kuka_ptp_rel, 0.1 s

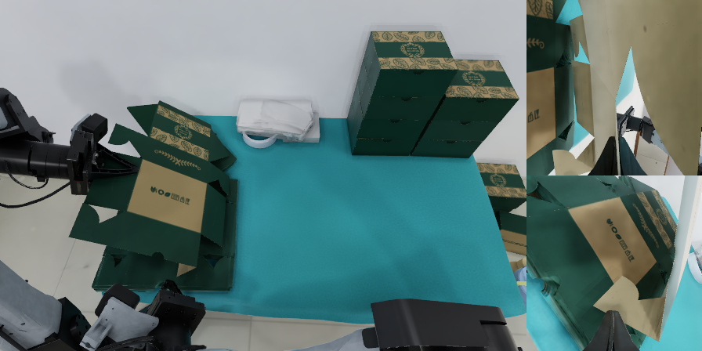R joints 95 125 87 -25 56 10, 101 179 97, 81 32 -50, 59 -49 64, 0. L joints 24 105 69 -84 63 31, 285 272 162, 15 -91 -39, 11 -38 92, 2. Camera -22 6 623, 55 5 -83, 5 -100 -3

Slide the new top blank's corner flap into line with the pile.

R: PTP_REL {A1 0.01, A2 -0.15, A3 -0.27, A4 0.14, A5 0.01, A6 -0.21}
L: GRIP(0.0)
